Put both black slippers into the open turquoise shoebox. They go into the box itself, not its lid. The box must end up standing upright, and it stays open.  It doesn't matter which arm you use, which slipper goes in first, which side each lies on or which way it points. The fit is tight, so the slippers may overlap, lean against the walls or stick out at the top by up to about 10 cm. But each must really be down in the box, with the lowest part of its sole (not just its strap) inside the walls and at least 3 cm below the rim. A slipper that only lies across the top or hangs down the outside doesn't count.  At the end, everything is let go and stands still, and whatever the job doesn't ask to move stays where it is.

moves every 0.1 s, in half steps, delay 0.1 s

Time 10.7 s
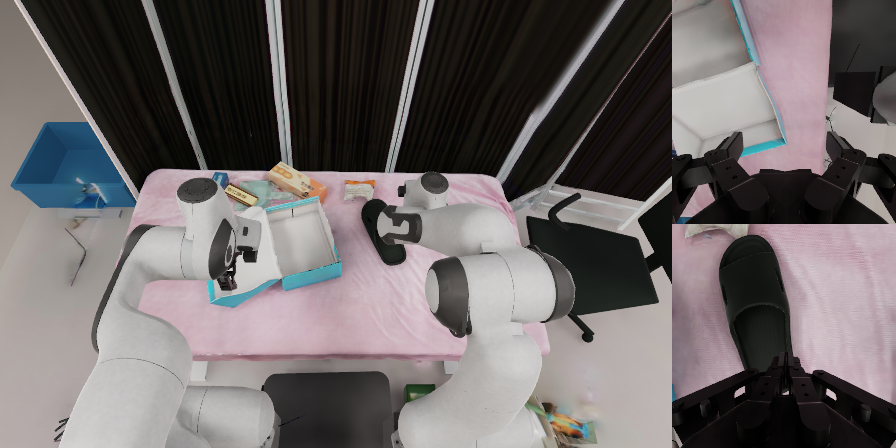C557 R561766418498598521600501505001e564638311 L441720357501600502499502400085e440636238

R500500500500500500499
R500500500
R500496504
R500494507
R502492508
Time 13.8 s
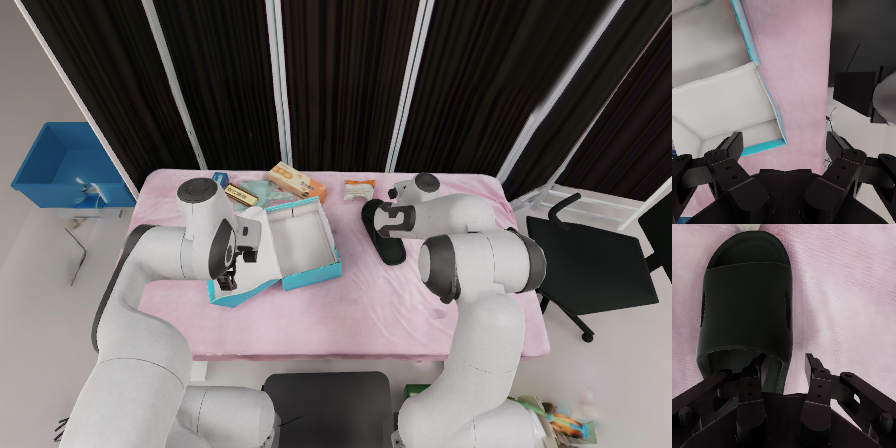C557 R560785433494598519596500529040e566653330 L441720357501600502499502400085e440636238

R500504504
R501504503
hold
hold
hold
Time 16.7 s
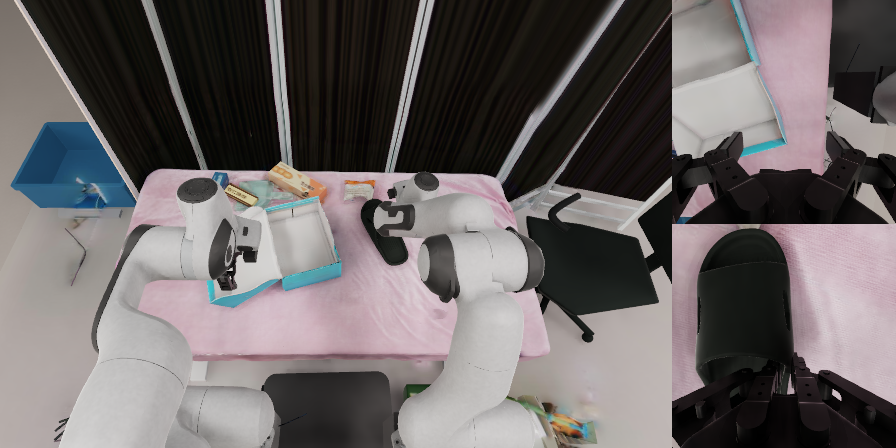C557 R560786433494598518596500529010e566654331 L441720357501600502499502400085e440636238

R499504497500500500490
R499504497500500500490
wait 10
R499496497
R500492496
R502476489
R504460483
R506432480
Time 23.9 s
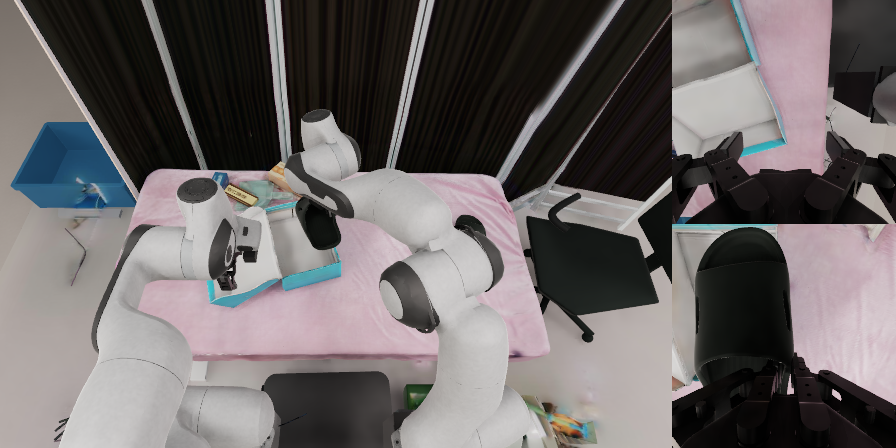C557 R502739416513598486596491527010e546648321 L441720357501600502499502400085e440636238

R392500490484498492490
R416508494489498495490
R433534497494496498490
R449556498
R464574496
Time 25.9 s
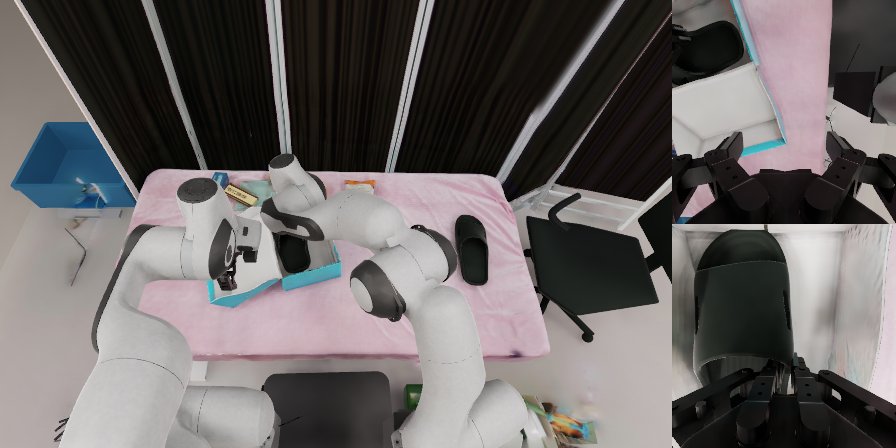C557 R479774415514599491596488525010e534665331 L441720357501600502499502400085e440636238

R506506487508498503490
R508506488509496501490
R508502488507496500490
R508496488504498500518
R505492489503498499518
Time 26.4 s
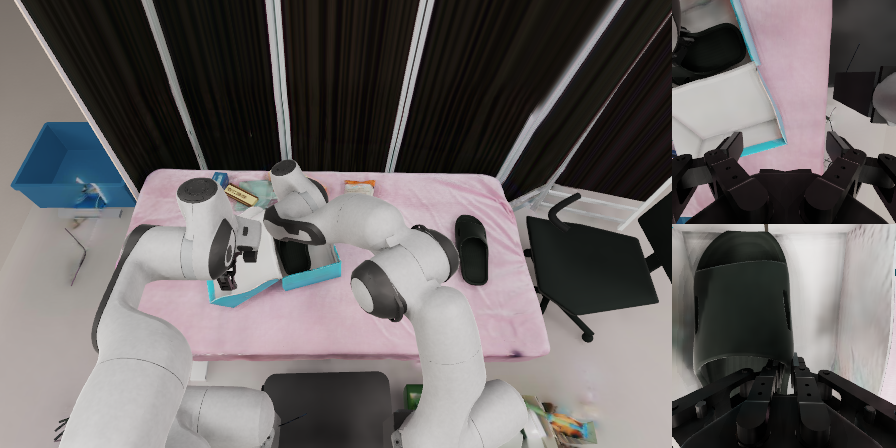C557 R479777415513599495596489525010e535664331 L441720357501600502499502400085e440636238

R505492489503498499518
R505492489503498499509
R505492489
R506492487
R505494489
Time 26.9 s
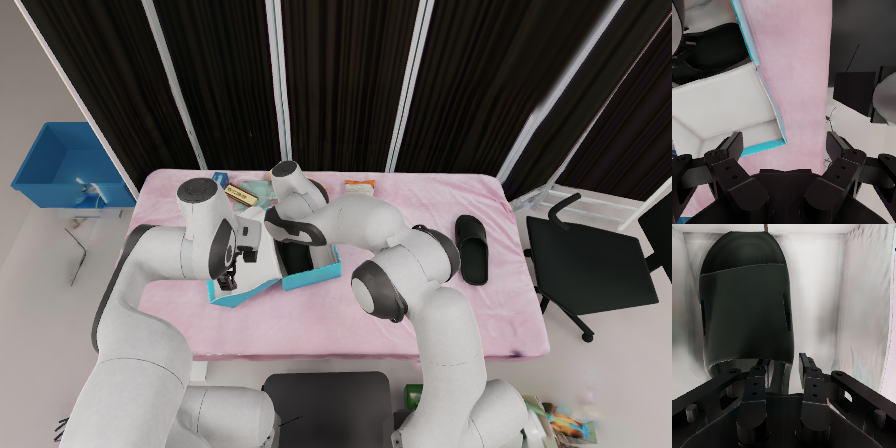C557 R480777415513599496596489525028e535663330 L441720357501600502499502400085e440636238

R503496492
hold
hold
R498504503
R498504503
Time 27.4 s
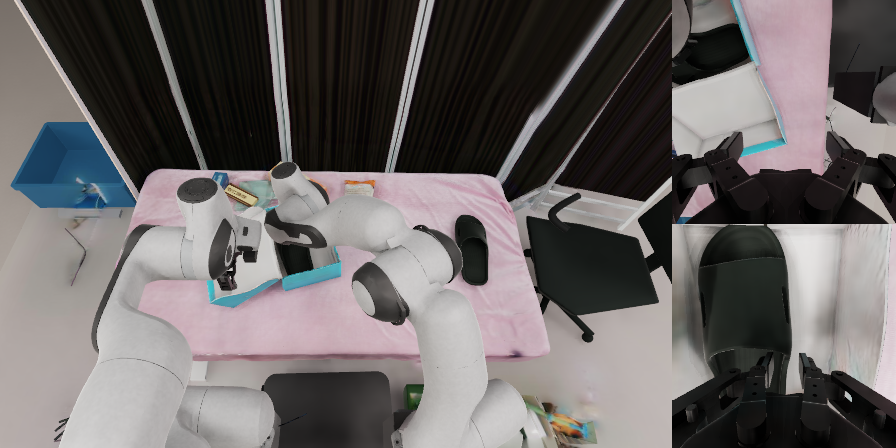C557 R480776414514599496596488526028e535661329 L441720357501600502499502400085e440636238

R496502502
R496502502
R496502502
R496502502
R496502502
R496502502
R496502502
R496502502
R496502502
R496502502
R496502502
R496502502
R496502502
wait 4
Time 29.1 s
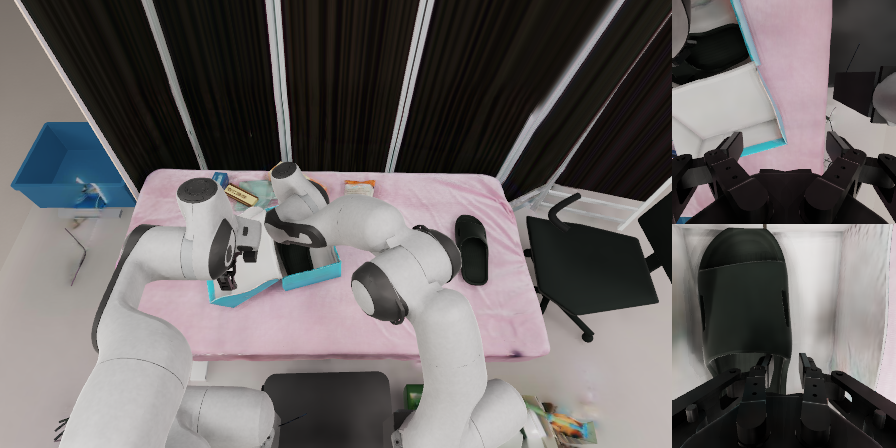C557 R480777414513599497596488526028e535661329 L441720357501600502499502400085e440636238

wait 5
R500482493
R499466490
R508438484
R518412479
R555400478502504501507
R588398478503506502507
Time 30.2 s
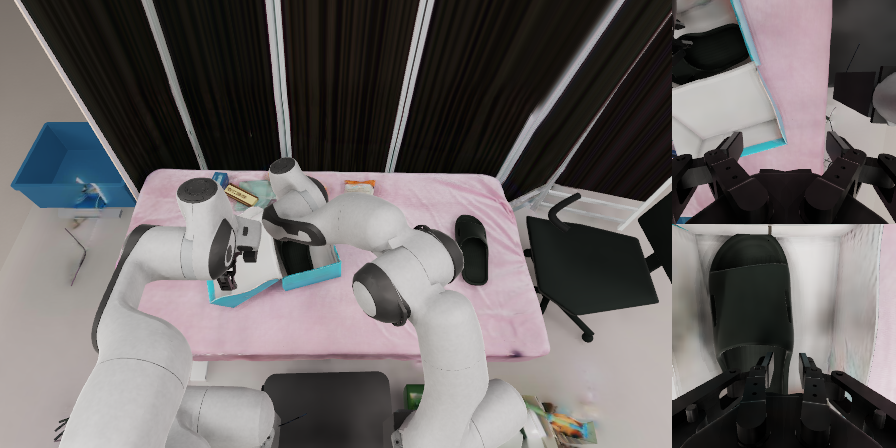C557 R479770414513599497596489526028e536659327 L441720357501600502499502400085e440636238

R613418475503508502511
R625438471503508502505
R623454472503508502500
R587474472503506502500
R583488475505506503500
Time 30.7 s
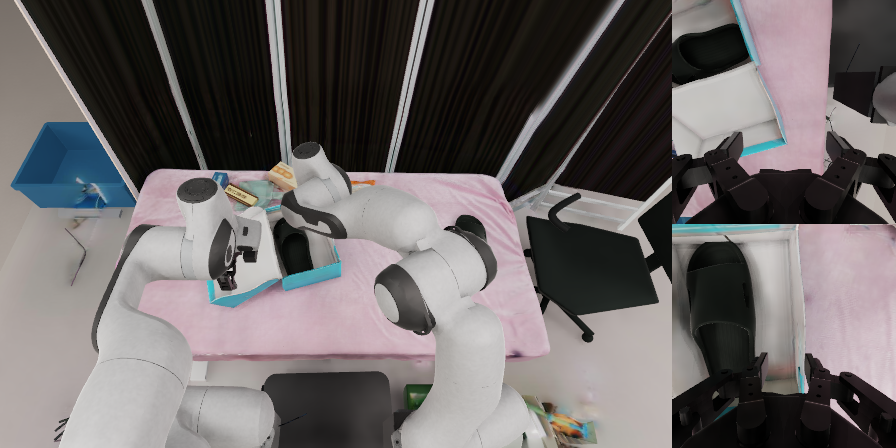C557 R496756414511599498597490521039e544648320 L441720357501600502499502400085e440636238

R586496477507506504500
R599502478507506504500
R585500479505506503500
R590498479505506503500
R591498477507506504500
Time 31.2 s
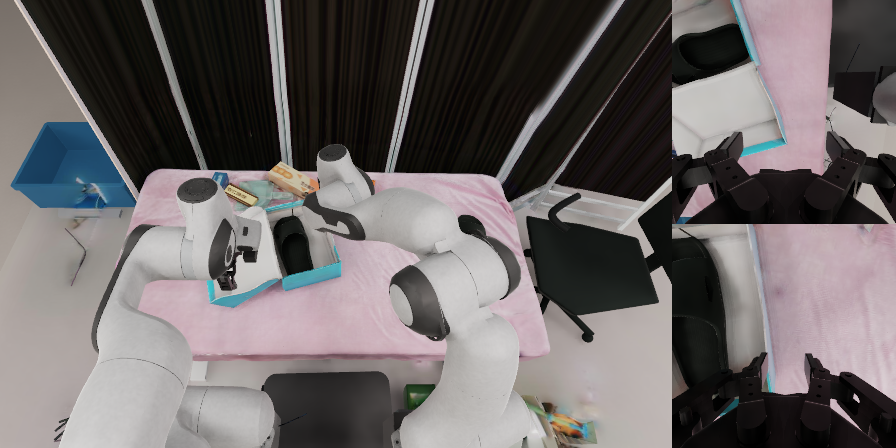C557 R508756413510600499598491517039e550643316 L441720357501600502499502400085e440636238

R599500478507508504500
R583500477505506503500
R588500478506506502500
R588502478508506503500
R598502477509506504500
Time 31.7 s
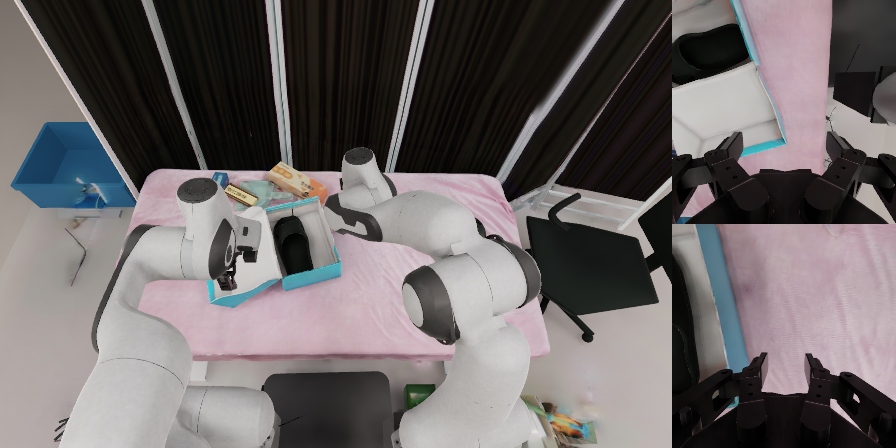C557 R523757413508600501599492513039e554640313 L441720357501600502499502400085e440636238

R580502475507506504500
R584500476505506503500
R587500475507506504500
R595500478508506503500
R579500477508506503500
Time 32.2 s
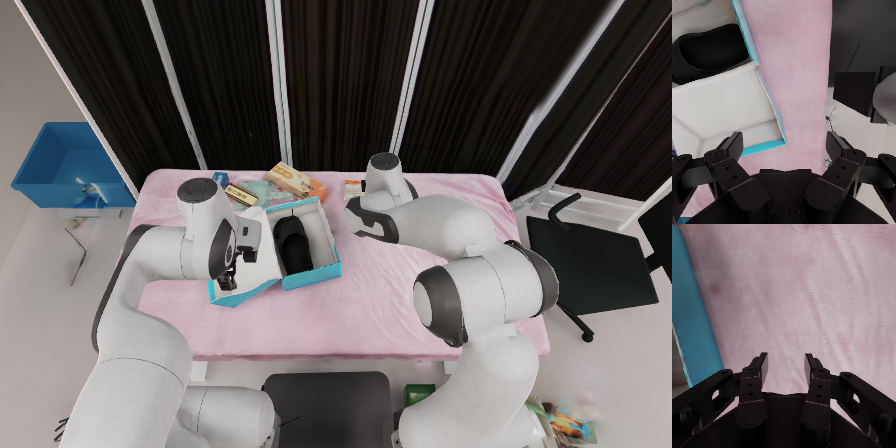C557 R539759413506600504599493508039e559638310 L441720357501600502499502400085e440636238

R582500476506506502500
R583502477507506504500
R592502476507506504500
R576500478508506503500
R582500476506506502500
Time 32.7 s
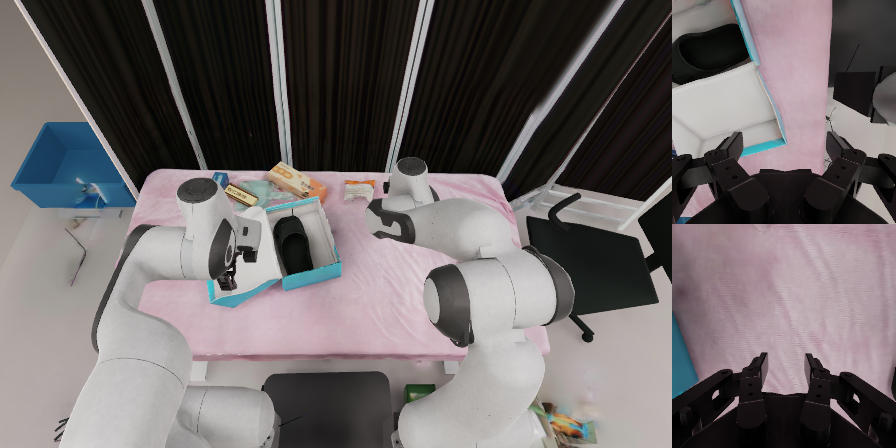C557 R554760413505600507600495504039e563637308 L441720357501600502499502400085e440636238

R582500476508506503500
R589502476508506503500
R573500478508506503500
R577502476506506502500
R579502477508506503500
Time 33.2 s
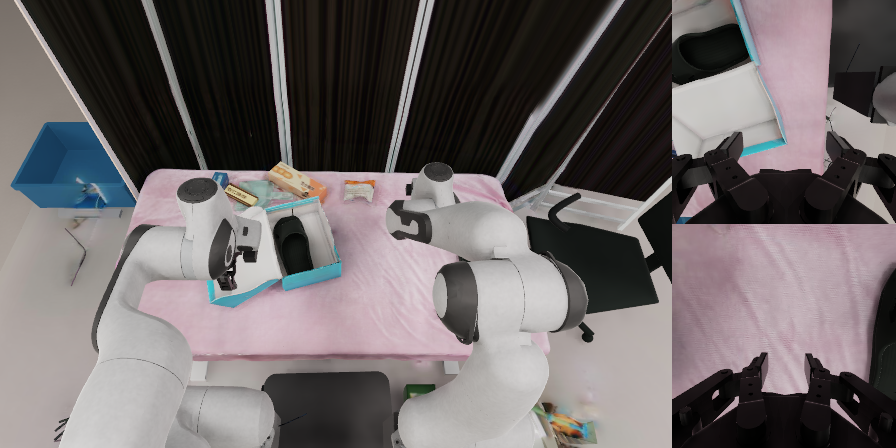C557 R569762412504599509600496499039e566636308 L441720357501600502499502400085e440636238

R588502478508506503500
R572500477506506502500
R576502478506506502500
R578502479508506503500
R587506480508506503500
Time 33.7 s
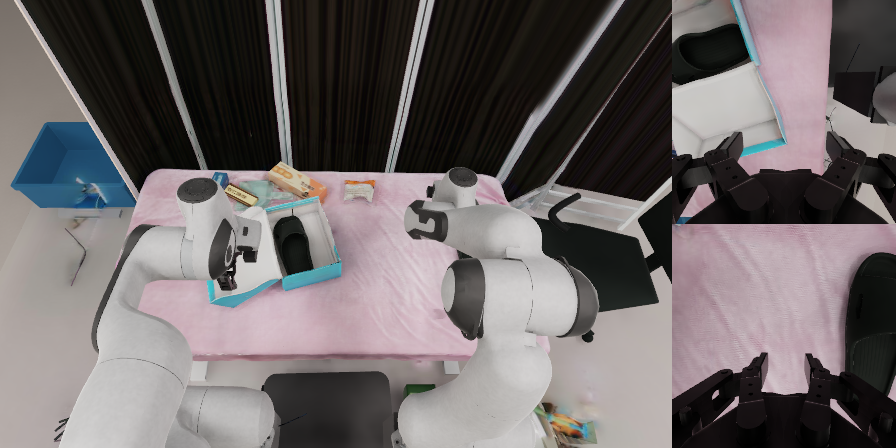C557 R584763412503599512600497495039e570636307 L441720357501600502499502400085e440636238

R570506481506506502500
R574508481506506502500
R566510486506506502500
R565512487506504502500
R562514488504504500500
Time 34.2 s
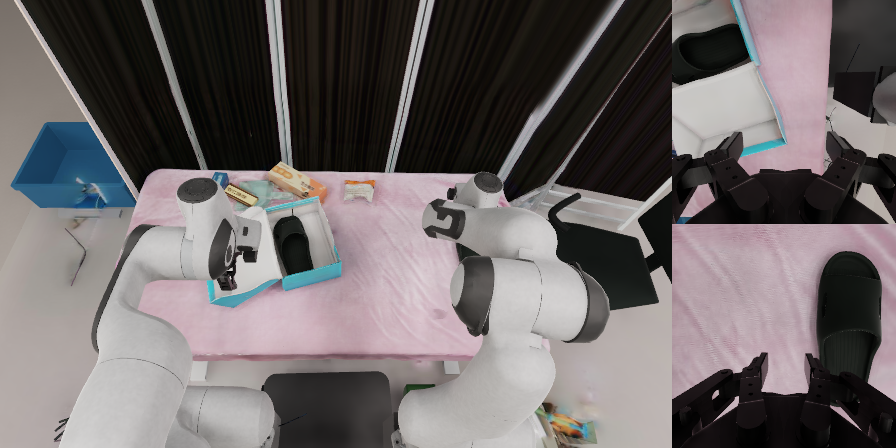C557 R597763410502599515600499491039e573636307 L441720357501600502499502400085e440636238

R551514490504504500500
R541512491
R534510496
R528508497504502500500
R527508498
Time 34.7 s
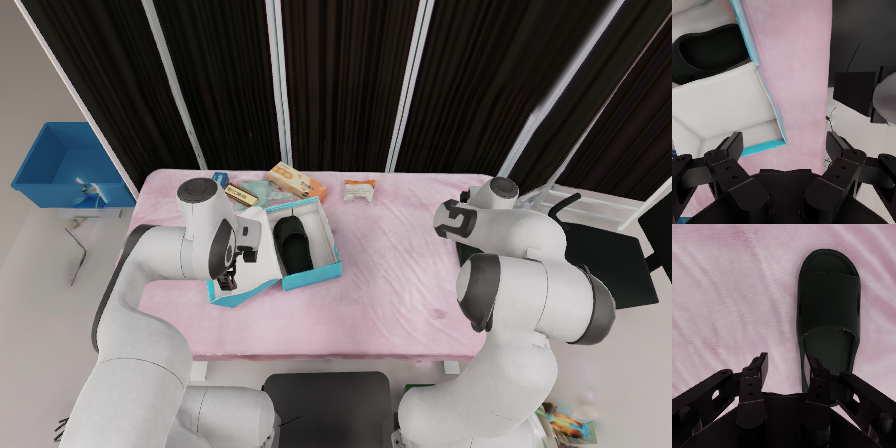C557 R605764409502599516599500489039e575637307 L441720357501600502499502400085e440636238

R527508498
R527508498
R527508498503502499500
R522508500
R517508499
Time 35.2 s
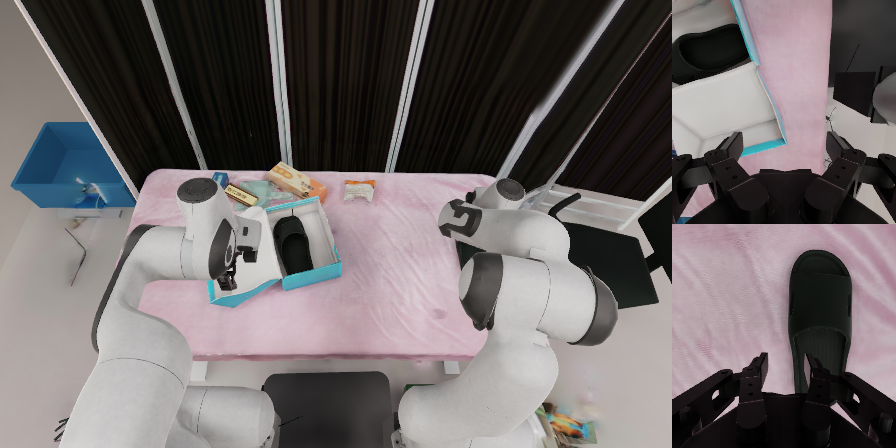C557 R609764409502598517599500488039e576637308 L441720357501600502499502400085e440636238

R512508500
R510506499
R510506499
R508506498
R508506498
R504504498
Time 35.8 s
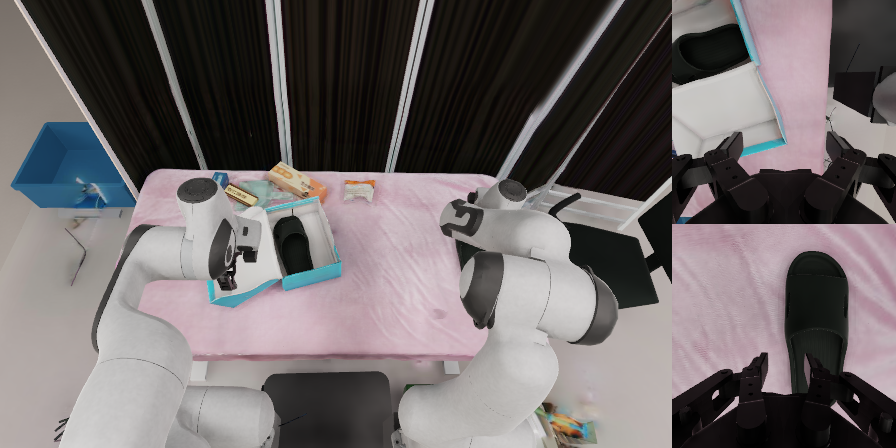C557 R611764409502598518599500487039e577637308 L441720357501600502499502400085e440636238

R502502497
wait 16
R499514502
R500532507
R501560513
R503578518
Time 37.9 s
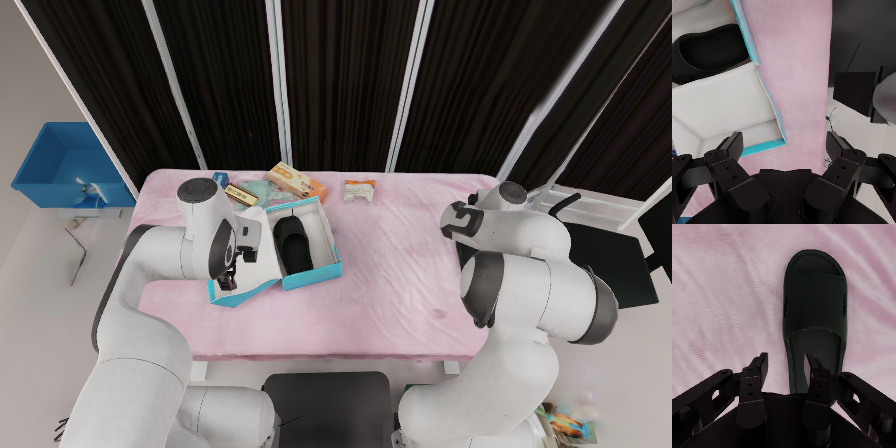C557 R611765409502598519599500487039e577638308 L441720357501600502499502400085e440636238

R502584523
R501582524
R500572529
R501558532
R503548533
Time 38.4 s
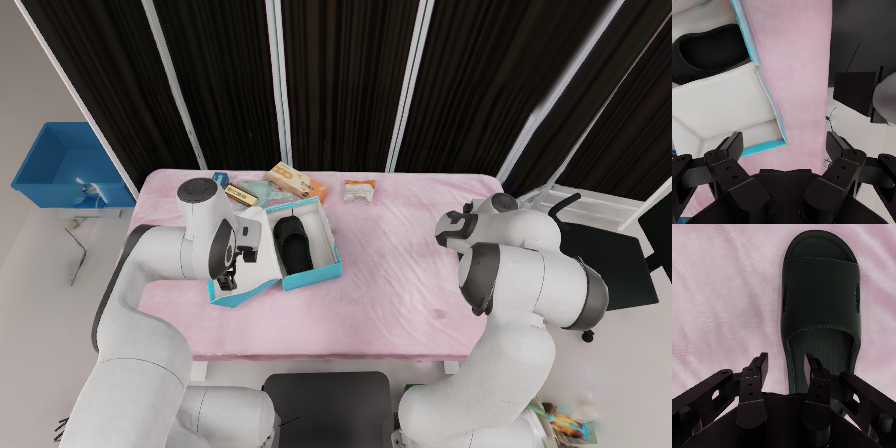C557 R611777408503598518599499487039e579642315 L441720357501600502499502400085e440636238

R504538531
R505534529
R504532527
R503534525
R503532525
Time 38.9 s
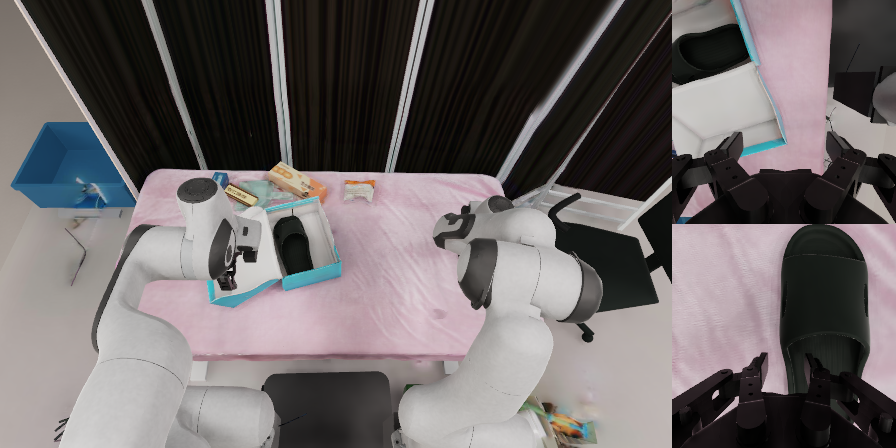C557 R611782410503598518599499487039e580645319 L441720357501600502499502400085e440636238

R501530524
R501528524
R501524524
R502522523
R502520523
